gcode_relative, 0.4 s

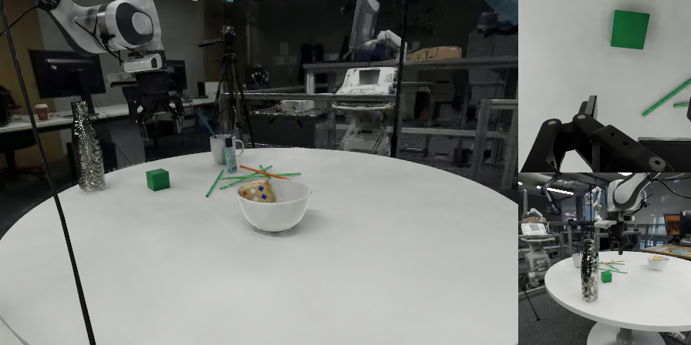R 622 187 159, 4 -7 -100, 99 -16 5, 88. Camera 58 -562 314, 77 58 -28, 60 -80 -3

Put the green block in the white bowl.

G91 G1 X1.5 Y27.2 Z-50.5 A1.4 B0.2 C-3.7 S87.4
